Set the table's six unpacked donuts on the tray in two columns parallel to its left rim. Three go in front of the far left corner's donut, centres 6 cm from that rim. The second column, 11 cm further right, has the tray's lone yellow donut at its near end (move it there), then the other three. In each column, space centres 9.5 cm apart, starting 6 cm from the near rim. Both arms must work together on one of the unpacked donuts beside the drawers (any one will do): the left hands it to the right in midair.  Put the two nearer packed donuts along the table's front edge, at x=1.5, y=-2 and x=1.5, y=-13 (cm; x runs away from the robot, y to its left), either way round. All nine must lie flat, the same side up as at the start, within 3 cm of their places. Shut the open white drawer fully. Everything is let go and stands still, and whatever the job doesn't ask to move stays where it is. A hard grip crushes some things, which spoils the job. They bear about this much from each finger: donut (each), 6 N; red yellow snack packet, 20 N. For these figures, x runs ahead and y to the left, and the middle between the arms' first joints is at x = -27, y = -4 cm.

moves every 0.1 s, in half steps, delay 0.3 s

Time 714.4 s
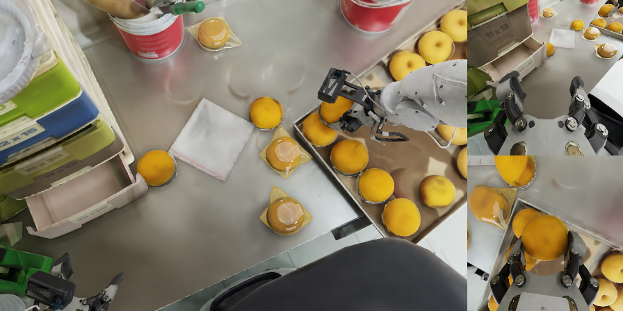C573 R566735347457587525546497589079e599607301 L440707260527540588596500471091e451673131

R562496462500494500500e546492481
R564496463500494500500e548492480
R561496464499496502500
R561496464499496502500
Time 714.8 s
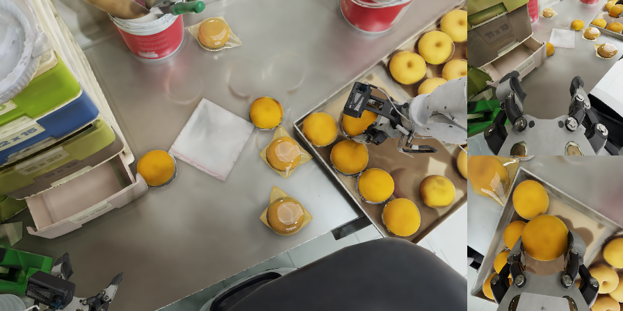C573 R578735339456587523541497591079e606605298 L440707260527540588596500471091e451673131

R561498464500496500500
R562498462498496499500
R562496462498494499500e535496480
R560500466500494500500e537502481
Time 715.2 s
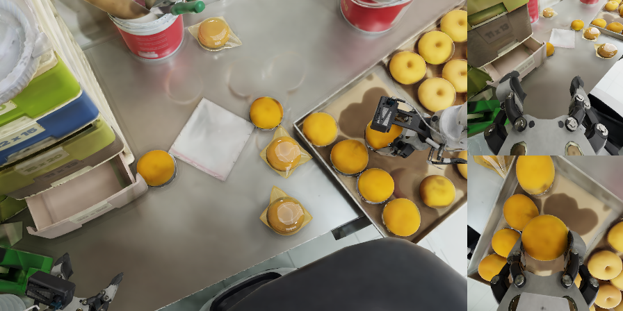C573 R591735332454586521537497593079e613604294 L440707260527540588596500471091e451673131

R556504470501496503500
R542522479
R527536487
R514534489
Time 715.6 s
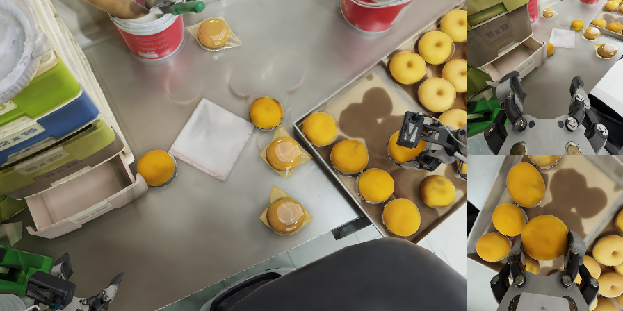C573 R603735324453586518532498595079e619605292 L440707260527540588596500471091e451673131

R505528496
R500524500
R498522499
R501518498
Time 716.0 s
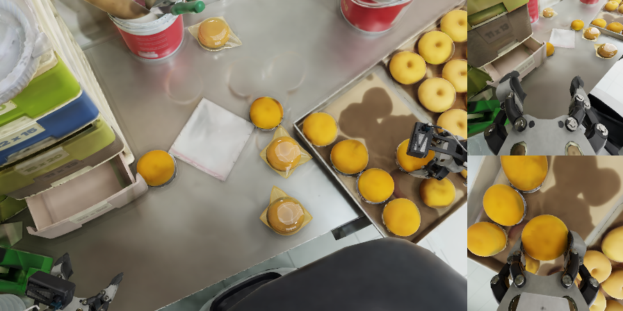C573 R606741322453586518532497595079e622610292 L440707260527540588596500471091e451673131

R501514498
R500514500
R498514499
R498512499e514510494
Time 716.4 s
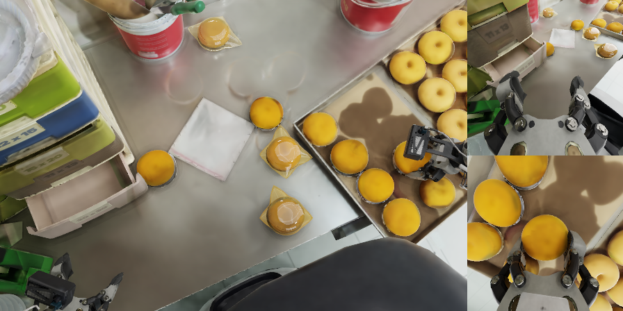C573 R607745322453586518532497595079e624614292 L440707260527540588596500471091e451673131

R501510498e513508493
R499504502500500500511
R497500501500500500511
R498500499500500500507
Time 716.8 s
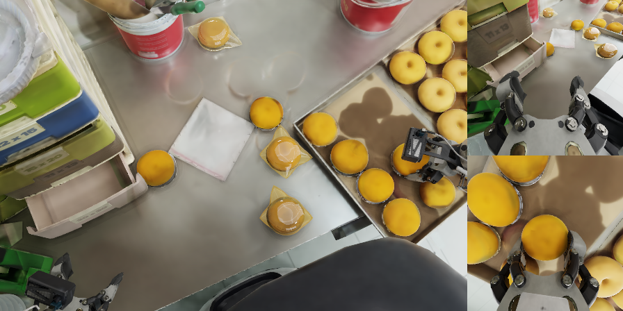C573 R607748322453586518532497595079e625616292 L440707260527540588596500471091e451673131

hold
hold
hold
hold
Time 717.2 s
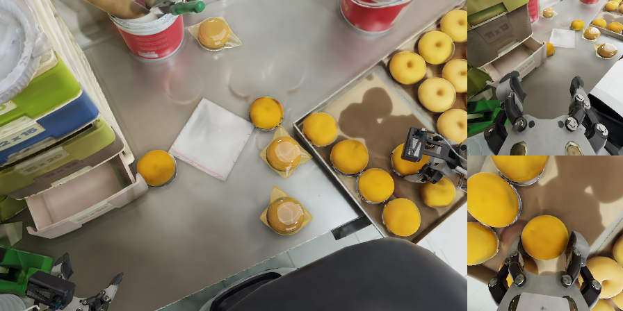C573 R606748322453586518532497595089e625614291 L440707260527540588596500471091e451673131

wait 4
R500464500
R500426500
R495418506
R489428508
R469452513
R452470520501498498500e489472490
R435486521e493486496
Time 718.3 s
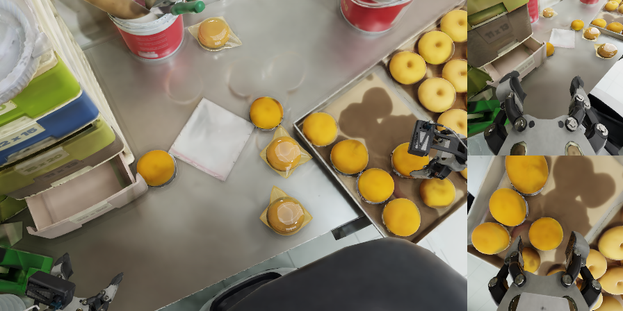C573 R605734322453587518532498595089e621605290 L440707260527540588596500471091e451673131

R428492526500498500500
R427498524
R429502520498496499500
R430504518
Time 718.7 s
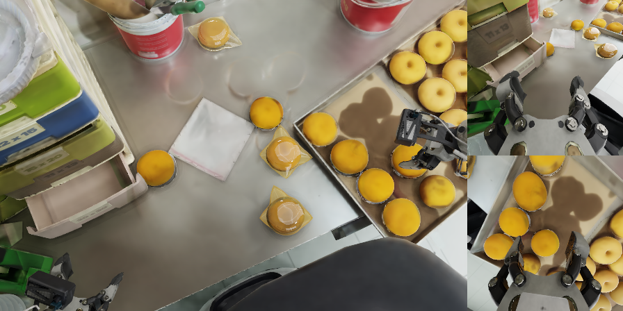C573 R594730327455587518532497595089e617600290 L440707260527540588596500471091e451673131

R431502521
R432502524498498499500e486510513
R431502525e486512515
R429500524498498499500
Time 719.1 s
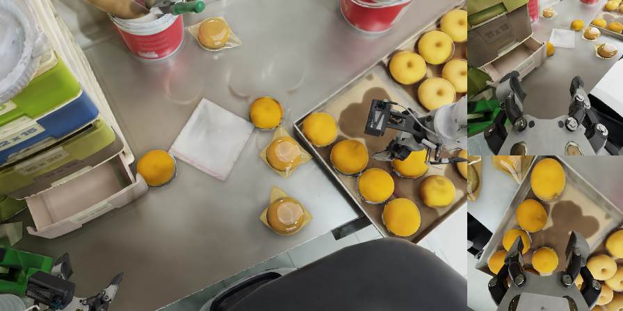C573 R580730331455588517531498595089e613601293 L440707260527540588596500471091e451673131

R432502524
R432502524499496497500
R433502522
R430502523e474518516
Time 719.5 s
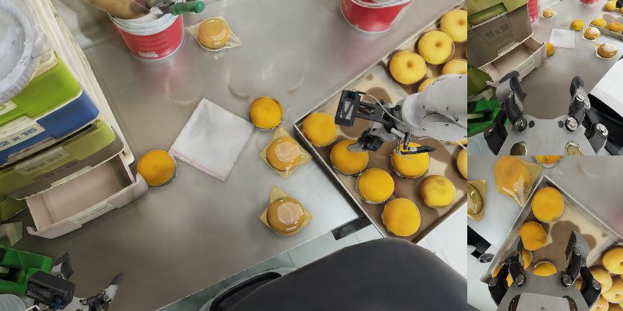C573 R566730336456589515530499595089e608603296 L440707260527540588596500471091e451673131

R432504524498496499500e474520516
R432502524
R432502524
R432502524499498497500
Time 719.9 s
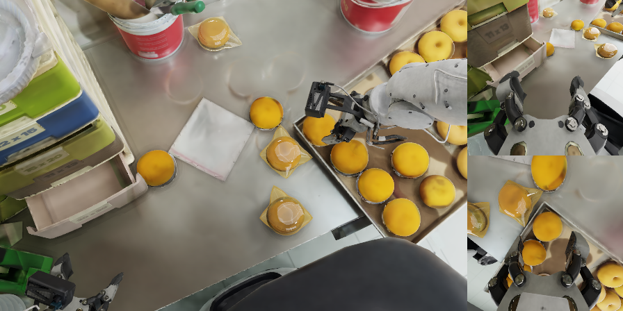C573 R552731341457589513528499596089e600605299 L440707260527540588596500471091e451673131

R432502524
R429502524
R435504521498498499500
R460504513
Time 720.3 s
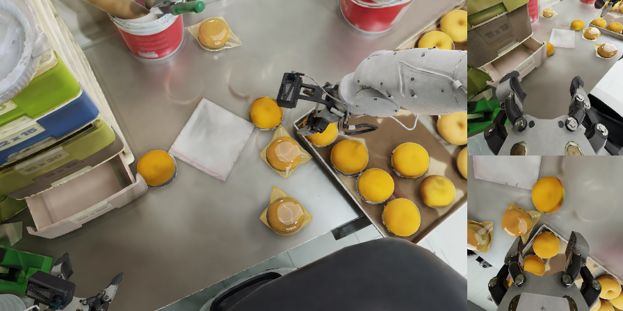C573 R538731346458590513528499596089e592608302 L440707260527540588596500471091e451673131

R467506512e486520506
R465508511499498497500e485522508
R460506513
R475504510
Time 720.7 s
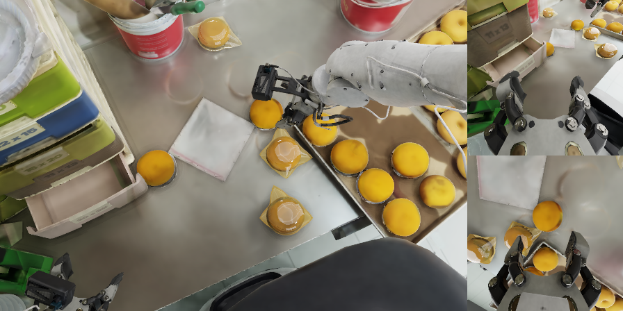C573 R529732349459590512527500596089e585612304 L440707260527540588596500471091e451673131

R489514503
R494518504
R492518503
R494514504
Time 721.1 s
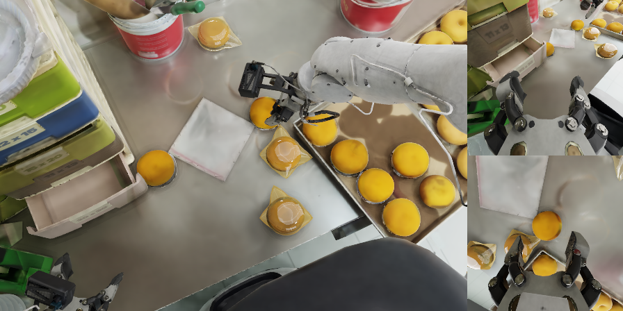C573 R524733351459591511526500597089e582615305 L440707260527540588596500471091e451673131

R495514502
R495512502
R494512504
R494512504
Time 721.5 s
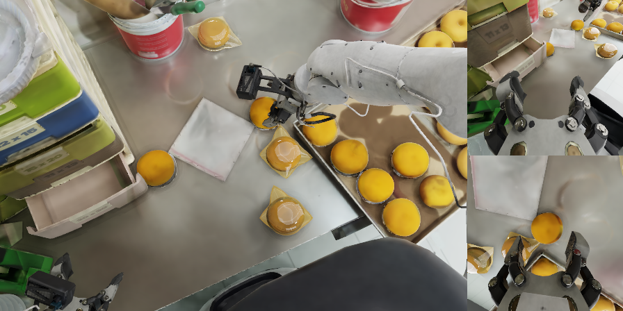C573 R523736351459591511526500597089e581617306 L440707260527540588596500471091e451673131

R495508502
hold
hold
hold
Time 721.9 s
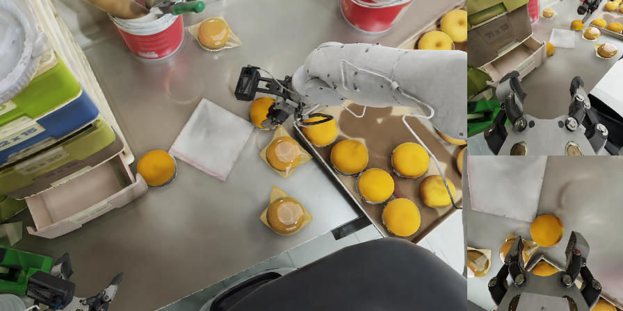C573 R522738351459591511526500597089e580619306 L440707260527540588596500471091e451673131

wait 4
R499516502
R499530502
R500540500
R499540502
R500538500
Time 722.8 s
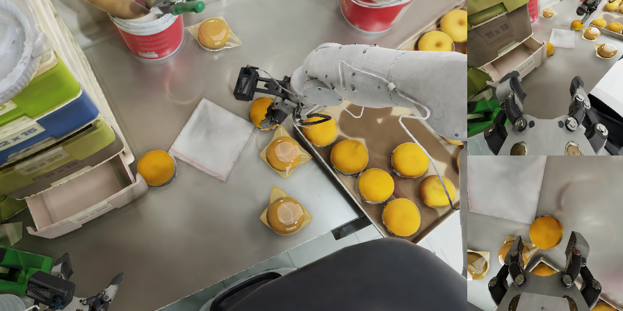C573 R521741352459590511526500597089e579622306 L440707260527540588596500471091e451673131

R500536500
R501522498500498500495
R501508498500498500495
R500500500500500500494
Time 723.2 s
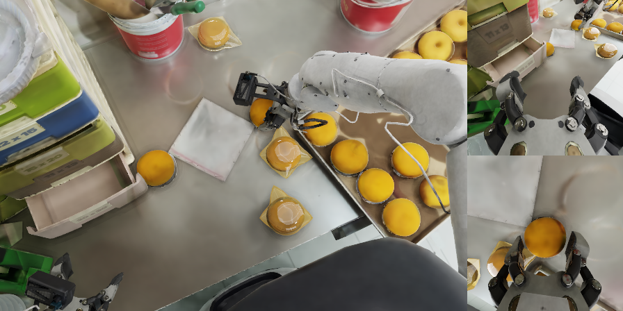C573 R521748352459591512526500596089e577627307 L440707260527540588596500471091e451673131

R501500498500500500494
R501500498500500500494
R501500498498500499494
R501500498498500499494
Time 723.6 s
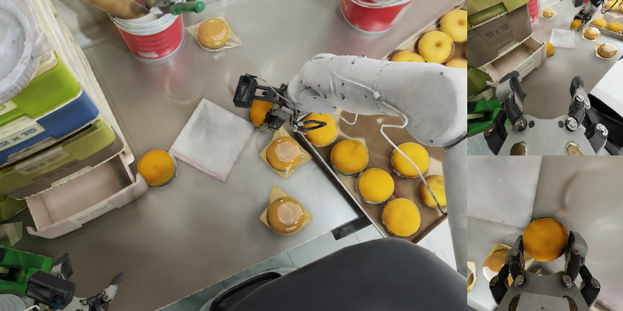C573 R521749352459590512526499597082e576629307 L440707260527540588596500471091e451673131

R500500500500500500494
hold
hold
hold
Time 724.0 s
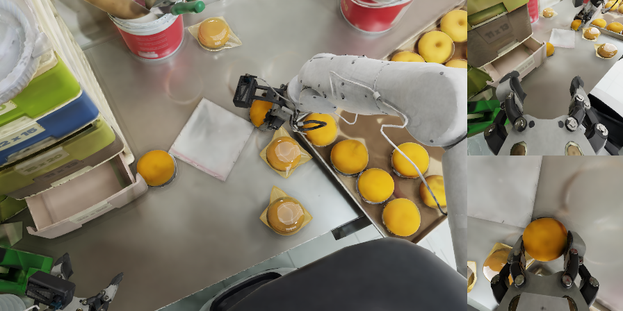C573 R521749352459590511526500597078e576629307 L440707260527540588596500471091e451673131

R500500500500500500507
R502480501
R502460501
R502434505
R500422504
R499448506
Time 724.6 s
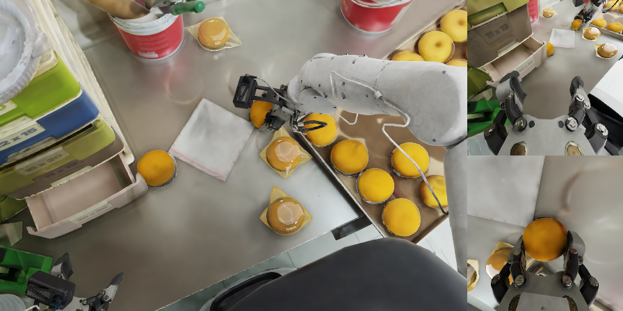C573 R521746352459591511526500597077e577626307 L440707260527540588596500471091e451673131

R499480506
hold
hold
hold
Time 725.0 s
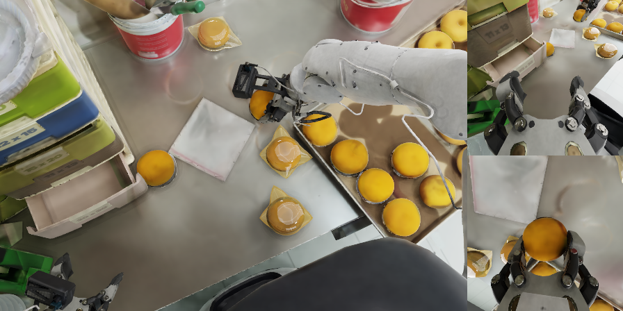C573 R520736352459590511526500597077e580618306 L440707260527540588596500471091e451673131

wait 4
R529498497
R556498492
R570500491500502500500
R568498490
R568496490500504500500
R568496490
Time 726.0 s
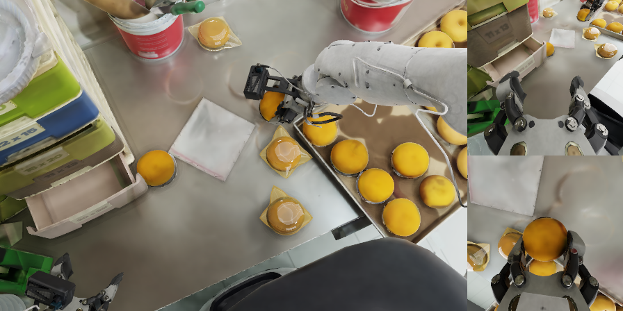C573 R530736351459590511526500597077e585616305 L440707260527540588596500471091e451673131

R565496491
R568498490e558494487
R568496490500502500500e561496486
R568496490
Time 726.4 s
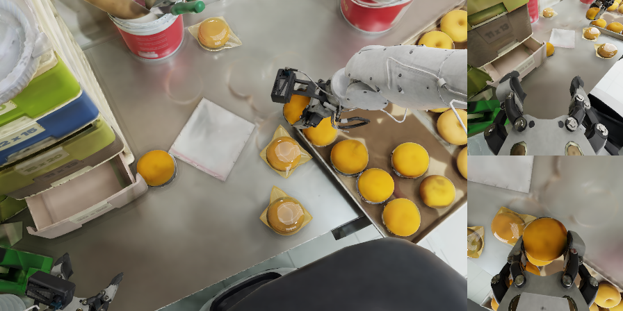C573 R544736349459590512528500596077e595613304 L440707260527540588596500471091e451673131

R565496491
R565498491500504500500
R565498491
R566496489
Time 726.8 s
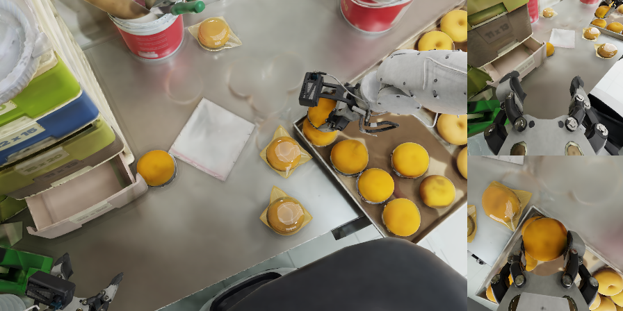C573 R558735346459591512528500596077e605612301 L440707260527540588596500471091e451673131

R568496490e553500475
R567496492502502501500e554502474
R567496492
R565496491500504500500
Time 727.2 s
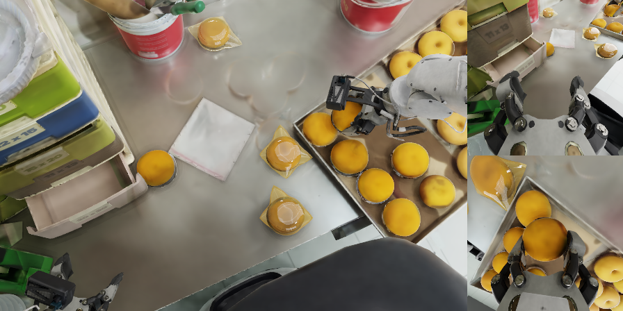C573 R572735344460591512529500596077e614611297 L440707260527540588596500471091e451673131

R563502492
R558506492
R545524496e528524489
R527536500e521534497
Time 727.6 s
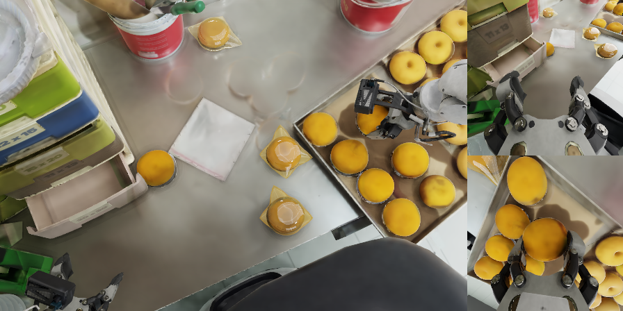C573 R585735342460591513531500595077e622612292 L440707260527540588596500471091e451673131

R512534499
R504528500
R501524503
R500522500
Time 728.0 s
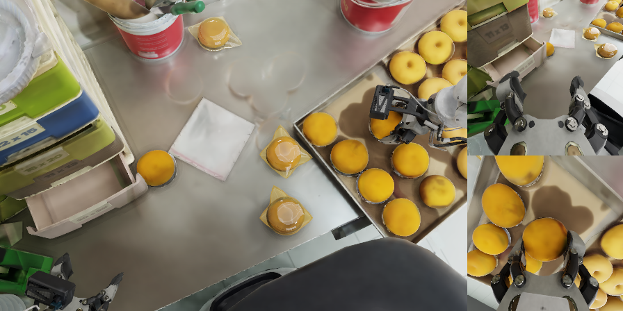C573 R592741341460591513532500595077e626616291 L440707260527540588596500471091e451673131

R499518502
R499516502
R501514503
R502514501
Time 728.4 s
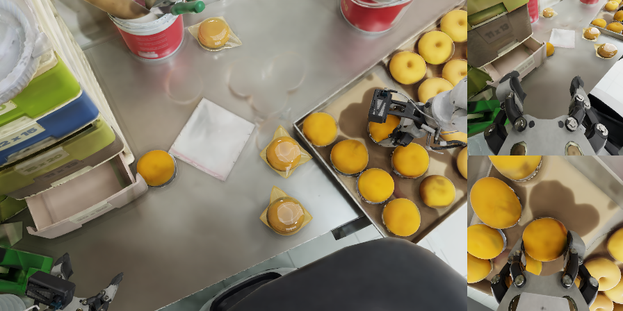C573 R592745341460591513532500595077e626619293 L440707260527540588596500471091e451673131

R499514502
R499512502
R499506502502500501514
R499502502502500501511
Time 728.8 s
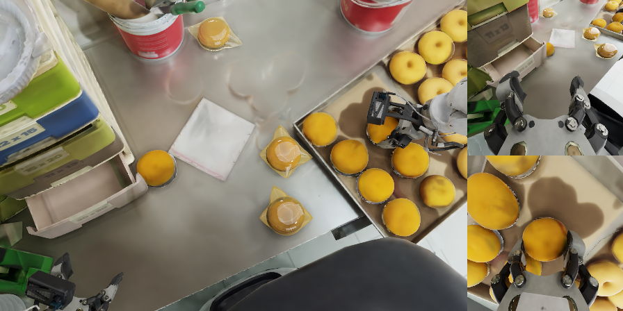C573 R592747341460591513532500595077e625621293 L440707260527540588596500471091e451673131

R499500502500500500506
hold
hold
hold
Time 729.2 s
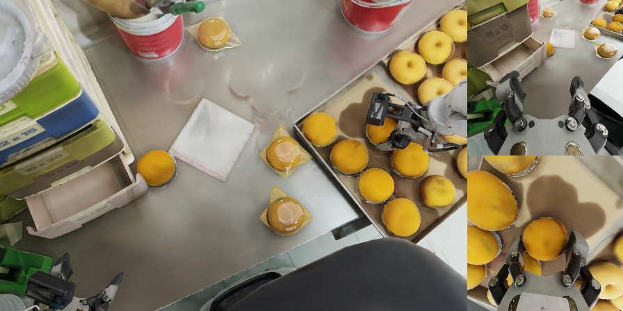C573 R592748341460591514532500595088e625620293 L440707260527540588596500471091e451673131

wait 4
R500464500
R500428500
R491414504
R489422503
R471442496503498504500e513466475
R453460492503496504500e509480482
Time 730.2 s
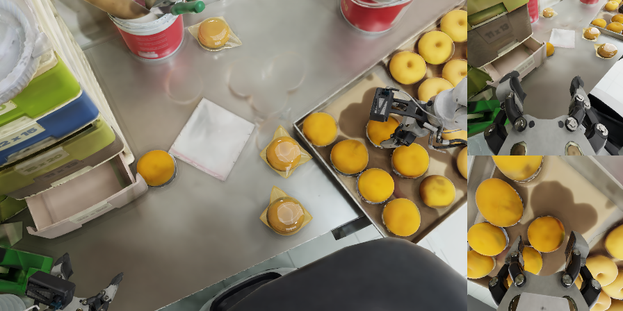C573 R592738341460591513532500595088e627615290 L440707260527540588596500471091e451673131

R435480487502494505500
R427492490502494505500
R427500485500494504500
R429502482500492504500
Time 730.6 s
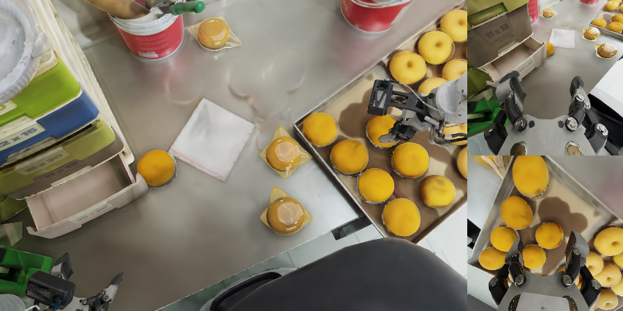C573 R584729340458590514530499595088e627609287 L440707260527540588596500471091e451673131

R429502482501492503500e492512512
R429502482501492503500e491514513
R426502482501494507500
R429502482500494504500
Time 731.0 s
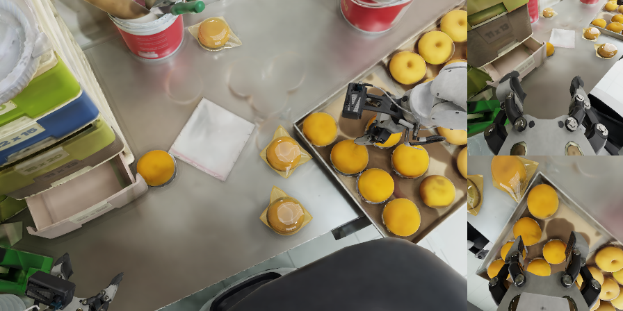C573 R570729337456589513525499597088e624609290 L440707260527540588596500471091e451673131

R430502480500492504500
R429502482501492503500
R429504482501494503500
R427502481500492504500e475514519
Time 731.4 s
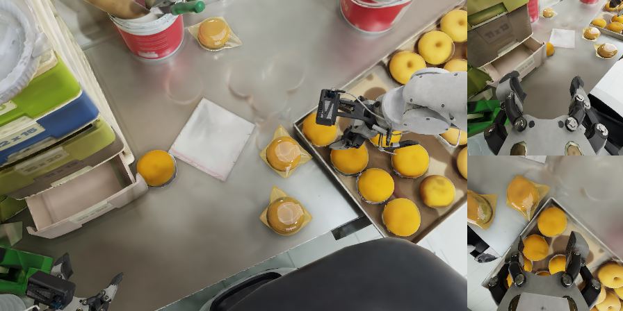C573 R555729335452587512521498598088e620611294 L440707260527540588596500471091e451673131

R430502480500492504500e475516519
R429502484502494505500
R430502482503494504500
R430502482501492503500
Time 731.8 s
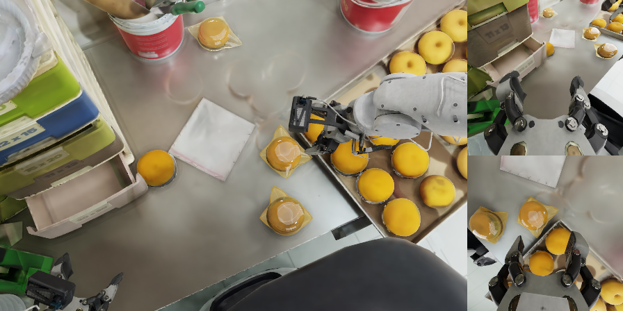C573 R541729332449586510517498599088e614613298 L440707260527540588596500471091e451673131

R429502482500492504500
R429502486503494504500
R431502485501494503500
R429500484500492504500e464520513
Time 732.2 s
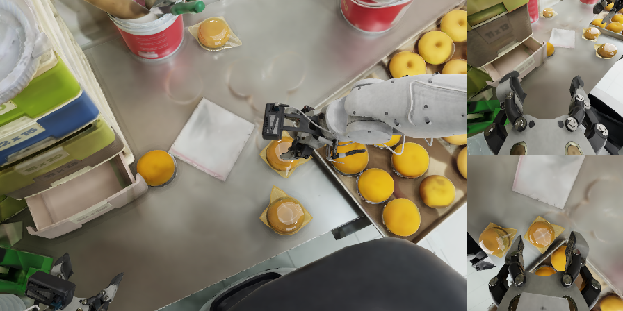C573 R526729329447584509512497599088e606615301 L440707260527540588596500471091e451673131

R430502487503494504500e466522514
R430502487503494504500
R429502484500492504500
R430502487501494503500
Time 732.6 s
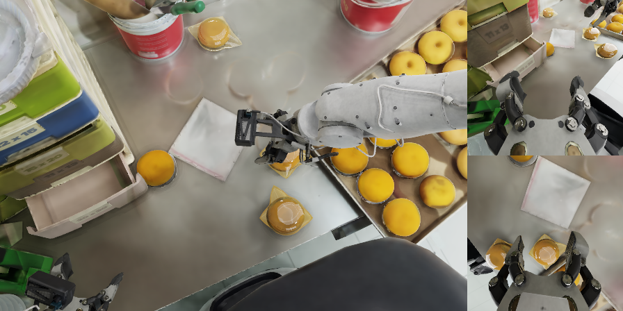C573 R512729326444583508508496600088e597618304 L440707260527540588596500471091e451673131

R431502485503494504500
R431500485502494505500
R430502487500494504504
R428500488503494504500
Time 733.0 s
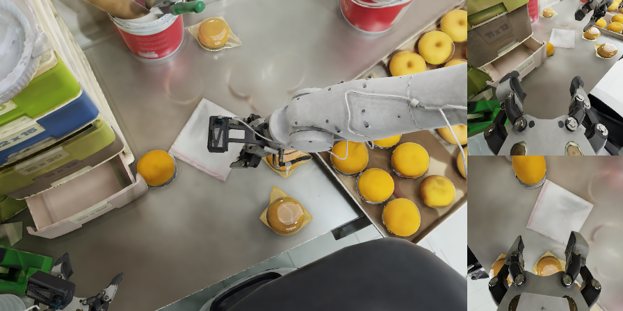C573 R497729323442581506504495600088e587621306 L440707260527540588596500471091e451673131

R429500486503494504500
R431502485501494503500
R433502486501492503500
R430502487502492505500
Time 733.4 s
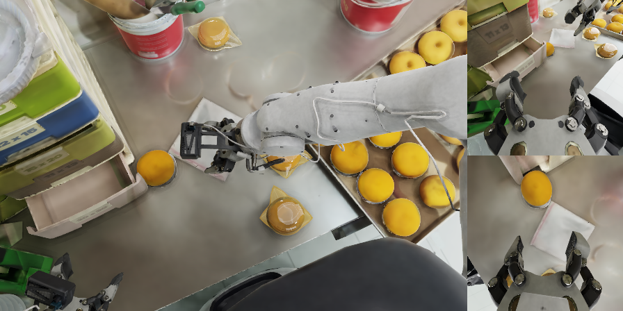C573 R483729321439579505500494600091e577624306 L440707260527540588596500471091e451673131

R430502487502494505500
R433502486501494503500e440508485
R458500490e454496485
R468504497504496502500
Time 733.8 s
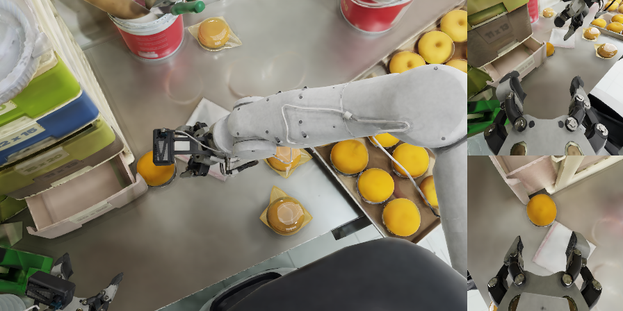C573 R469730318437578502495493600091e567627305 L440707260527540588596500471091e451673131

R468508502
R465510493501496503500
R479506494
R491512500e474496489
